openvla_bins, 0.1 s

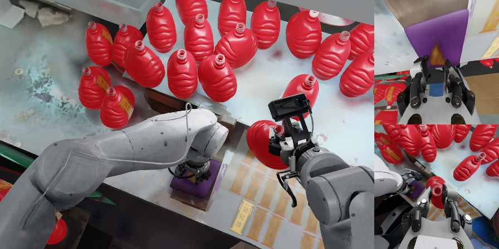R 203 13 791, -22 -42 88, 96 -27 11, 24. L 13 147 996, -8 52 85, 83 51 -23, 35. Camera 1037, 0 -40 -92

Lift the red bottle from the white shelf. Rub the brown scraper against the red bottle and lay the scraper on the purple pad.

128 128 128 128 128 128 0 128 128 128 128 128 128 0
